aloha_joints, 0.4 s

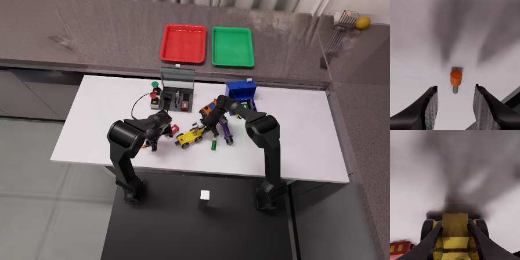R joints 29 127 -85 32 59 71, 309 2 32, -24 41 -88, -86 -52 0, 22. L joints -25 101 -47 21 60 35, 223 271 52, -12 44 -89, -96 -28 -1, 35. Camera -179 37 995, 46 0 -89, 5 -100 2
[-0.442, 1.758, -0.822, 0.371, 1.045, 0.613, 0.35, 0.499, 2.210, -1.489, 0.562, 1.035, 1.236, 0.22]

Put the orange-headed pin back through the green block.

[-0.414, 1.802, -0.761, 0.408, 0.942, 0.586, 0.36, 0.499, 2.210, -1.489, 0.562, 1.035, 1.236, 0.00]
